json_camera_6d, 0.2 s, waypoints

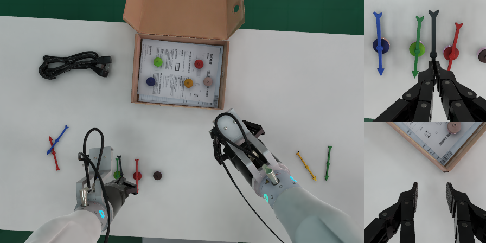R 99 10 736, -23 -38 89, 81 -58 -4, 36. L -157 156 782, 1 -5 100, 99 -12 -1, 3. Camera 835, 0 7 -100
{"right": {"position": [0.099, 0.010, 0.736], "rotation": [-0.532, -0.718, -0.449, 0.814, -0.580, -0.037], "gripper": 0.036}, "left": {"position": [-0.157, 0.156, 0.782], "rotation": [-0.117, -0.992, -0.049, 0.993, -0.116, -0.014], "gripper": 0.003}}

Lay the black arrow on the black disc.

{"right": {"position": [0.116, -0.006, 0.730], "rotation": [-0.410, -0.799, -0.440, 0.897, -0.439, -0.039], "gripper": 0.036}, "left": {"position": [-0.099, 0.166, 0.793], "rotation": [-0.026, -0.999, -0.044, 1.000, -0.026, -0.002], "gripper": 0.000}}
